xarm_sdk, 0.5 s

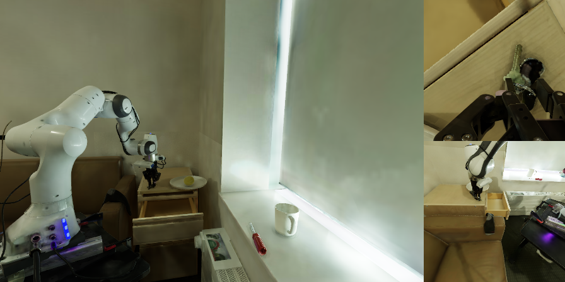R 625 312 20, 0 0 -100, -25 97 0, 32. Camera -201 -843 520, 78 61 -14, 62 -79 2
arm.set_servo_cartesian([624.9, 311.7, 19.7, 179.8, 0.0, -165.5])
arm.set_gripper_position(307)

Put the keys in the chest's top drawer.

arm.set_servo_cartesian([606.4, 277.1, 63.0, 179.8, -0.1, -156.0])
arm.set_gripper_position(6)
